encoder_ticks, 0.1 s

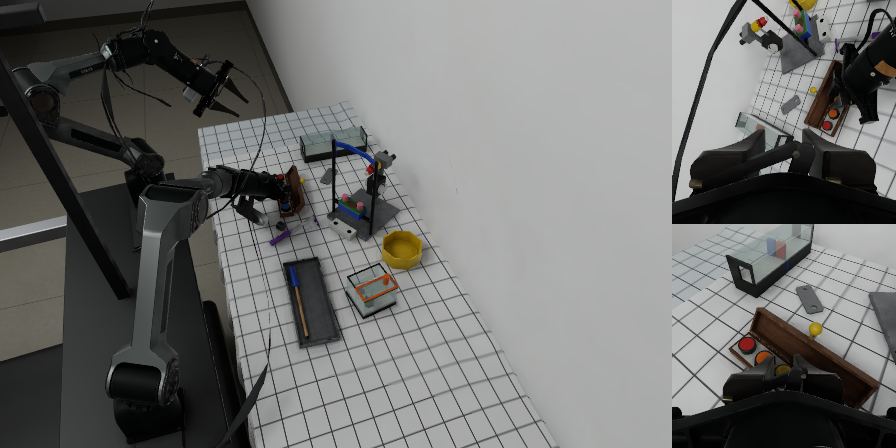R joints 67 135 -96 -79 25 -85, 320 215 36, 64 46 -62, 59 -81 0, 21. L joints 22 48 -42 -40 55 -68, 247 290 246, 72 -20 -66, -69 -35 -64, 32. Camera 199 -694 836, 20 67 -72, 96 -28 0
2809,3584,961,1151,2338,1082,21,2298,2596,1571,1594,2669,1273,32

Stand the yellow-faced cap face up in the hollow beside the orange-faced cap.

2807,3556,988,1120,2337,1110,0,2298,2596,1571,1594,2669,1273,33
